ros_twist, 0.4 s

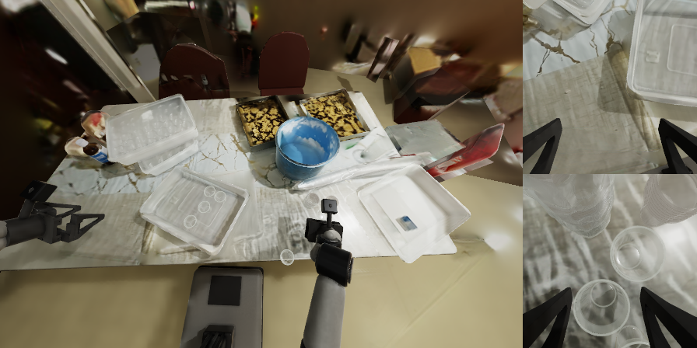R 457 -442 46, 46 -5 -89, -11 -99 0, 61. L 452 285 187, 51 -14 -85, -26 -97 0, 89. Base. Camera 371 -246 621, 45 3 -89, 2 -100 -2

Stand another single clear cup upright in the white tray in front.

right_twist: {linear: {x: 0.000, y: 0.006, z: -0.005}, angular: {x: 0.01, y: 0.01, z: 0.00}}
right_gripper: {position: 0.062}
left_twist: {linear: {x: 0.000, y: 0.000, z: 0.000}, angular: {x: 0.00, y: 0.00, z: 0.00}}
left_gripper: {position: 0.090}
cmd_vel: {linear: {x: 0.000, y: 0.000}, angular: {z: 0.000}}
